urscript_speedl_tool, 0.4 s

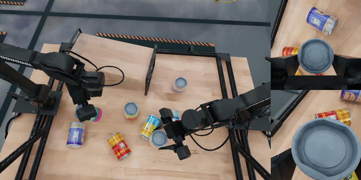R 98 664 119, -75 61 -26, -32 1 95, 61. L -187 651 223, 8 93 -35, -46 35 82, 63. Camera 810, 1 89 45, 100 -2 0

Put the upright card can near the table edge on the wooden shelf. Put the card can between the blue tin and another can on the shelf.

speedl(in_tool([0.030, 0.096, -0.010, -0.08, 0.00, 0.04]), a=5) # right
rq_move(95) # right
speedl(in_tool([-0.038, 0.052, -0.055, 0.21, -0.08, -0.68]), a=5) # left
rq_move(88) # left
